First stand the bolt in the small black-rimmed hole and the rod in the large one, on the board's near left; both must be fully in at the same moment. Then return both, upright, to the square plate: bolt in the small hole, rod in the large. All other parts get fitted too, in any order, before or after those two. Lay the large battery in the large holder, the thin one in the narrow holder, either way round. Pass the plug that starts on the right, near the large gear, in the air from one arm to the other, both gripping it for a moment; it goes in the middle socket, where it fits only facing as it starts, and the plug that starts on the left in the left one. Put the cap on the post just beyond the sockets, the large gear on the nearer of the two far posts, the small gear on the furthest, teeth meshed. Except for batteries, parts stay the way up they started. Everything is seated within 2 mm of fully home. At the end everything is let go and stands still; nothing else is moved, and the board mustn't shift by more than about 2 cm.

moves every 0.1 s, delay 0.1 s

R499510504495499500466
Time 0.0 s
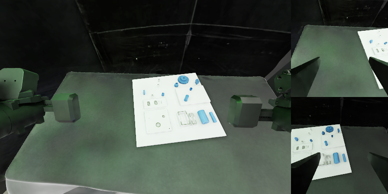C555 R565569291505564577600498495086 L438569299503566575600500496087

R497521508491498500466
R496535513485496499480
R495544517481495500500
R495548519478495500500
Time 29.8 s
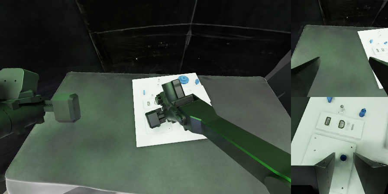C555 R515624313480585549593501537032 L438570299503566575600500496087

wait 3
R500503500500497500492
R500506500500493499492
R500510499500490499500
R499511499500489499500
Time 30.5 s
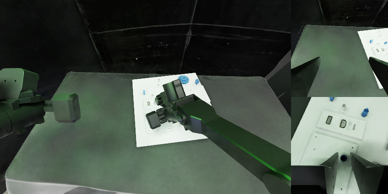C555 R515625313477585547591501542023 L438570299503566575600500496087

R499509499500491500500
R500507499500494500500
R500504499500497500475
R501503500500499500476
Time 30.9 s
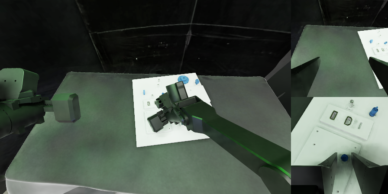C555 R515628313472585545586501552018 L438570299503566575600500496087

R499500500500499500489
R500501500500500499490
R500501500500500500490
hold
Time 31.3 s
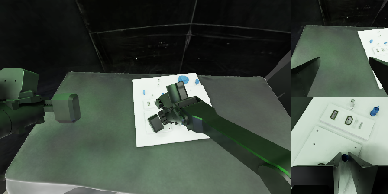C555 R515628313472585545585501552010 L438570299503566575600500496087

hold
hold
hold
R500492499
R500483499
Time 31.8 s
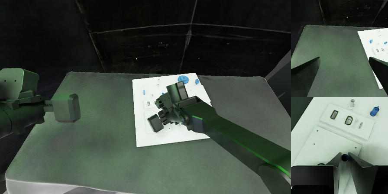C555 R515628313471585544585501552010 L438570299503566575600500496087

R504476504501501500490
R508474507501503500490
R521480519502508501490
R532486529503512501490
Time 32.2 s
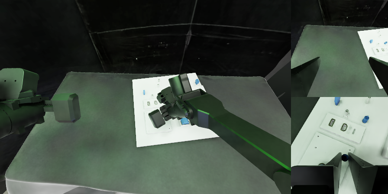C555 R517620315473585546587501550010 L438570299503566575600500496087

R540493536504515501490
R541495537505515502490
R540497537504515502490
R541498538504515502490
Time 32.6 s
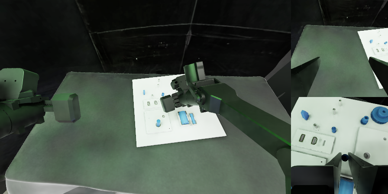C555 R532618329482582555595500532010 L438570299503566575600500496087

R540498538505515502490
R541499537505515502490
R534503532504513501490
R529508527503511501490
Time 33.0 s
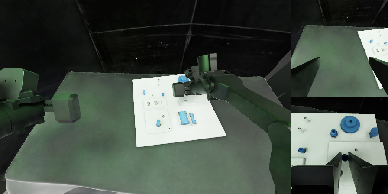C555 R548619344492578562599500512010 L438570299503566575600500496087

R516513516501506501490
R508513508501503500490
R502508503
R501502501
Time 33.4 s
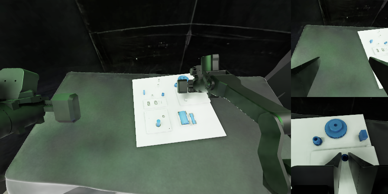C555 R554624350497577564600501504010 L438570299503566575600500496087

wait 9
R500501500
R501502500
R501504499
R500503499
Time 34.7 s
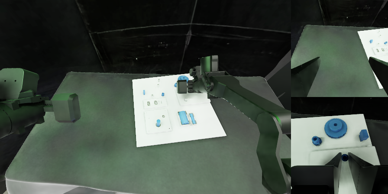C555 R554624350498577564600500503010 L438570299503566575600500496087

R500503499
R500501498
R499502498499500500490
R500502499498500500490
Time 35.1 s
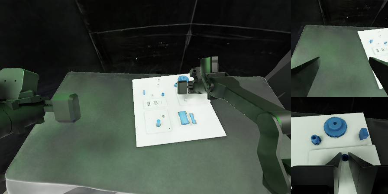C555 R555625349498577564600500503010 L438570299503566575600500496087

R500503501494500500490
R500502502491500500490
R499504502492500500490
R500507502495500500490
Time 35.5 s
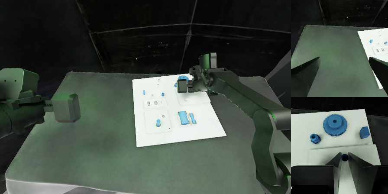C555 R554625350498582558600501503010 L438570299503566575600500496087

R500509502496500500490
R500507502496500500490
R500503501
hold
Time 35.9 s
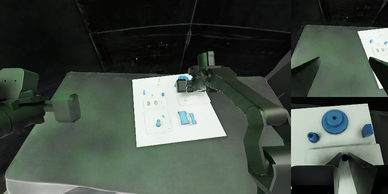C555 R554628350498585553600501503010 L438570299503566575600500496087

hold
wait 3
R500500500500500500518
R499500500500499500518
R500500500500499500517
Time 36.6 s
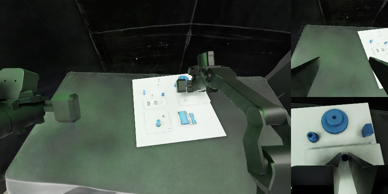C555 R554628350498585553600501503020 L438570299503566575600500496087

hold
R500491499
R500484499
R494475494500499500512
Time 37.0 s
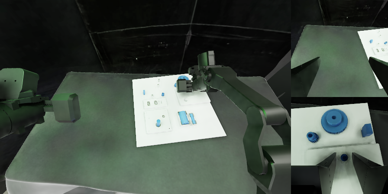C555 R555627350498585552600501503028 L438570299503566575600500496087

R489470488499497499512
R477478477498494499506
R469486469497492499500
R464496463495490499500
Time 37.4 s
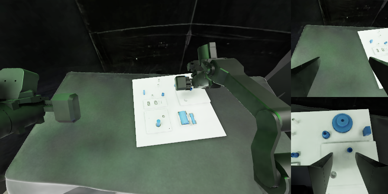C555 R549617344495586550600500508039 L438570299503566575600500496087

R463500462495490499500
R463501461495490499500
R462501461495490499500
R462500462496490498500
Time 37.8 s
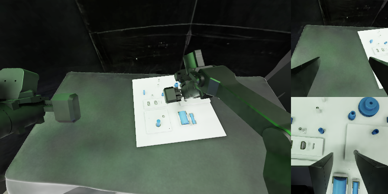C555 R534617329490590543598500522039 L438570299503566575600500496087

R463500462495490499500
R463501462495490499500
R464502462495490499500
R468502466496491499500
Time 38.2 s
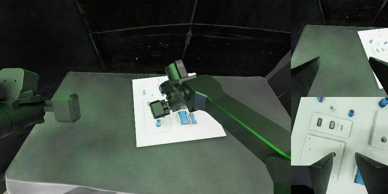C555 R519616313486592536593500536039 L438570299503566575600500496087

R472503471497492499500
R482504481498495499500
R488506488498497500500
R495503495
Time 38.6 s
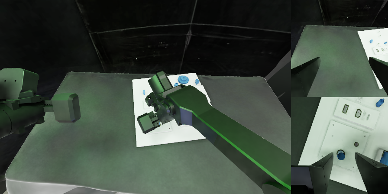C555 R509618303484594530589501545039 L438570299503566575600500496087

R498501498
hold
hold
R500507501500500500489
R500515501500500500489
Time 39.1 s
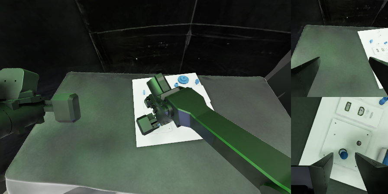C555 R508619302484594530589501545035 L438570299503566575600500496087

R500518501
R500518500
R500509501500500500471
R500504500500500500471
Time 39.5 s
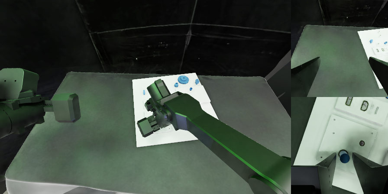C555 R508625303484594530589501545022 L438570299503566575600500496087

R500500500500500500486
R500501500500500500487
R500500501501500500487
hold
R500493499
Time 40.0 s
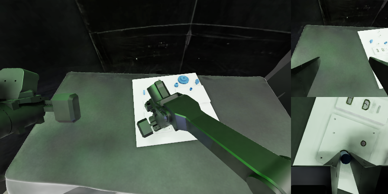C555 R508626302484594530589501545013 L438570299503566575600500496087

R501485499
R503476503
R506473506501501501490
R519478516502505501490
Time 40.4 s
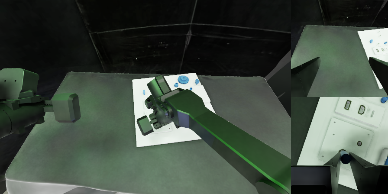C555 R509619303484594530590501544013 L438570299503566575600500496087

R530483525503509501490
R538491531503511501490
R539496533503511501490
R539499533503511501490
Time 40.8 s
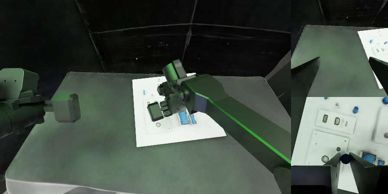C555 R521614313487593535594501533013 L438570299503566575600500496087

R540498534504510501490
R540499534504510501490
R538503533503510500490
R531509526502509500490
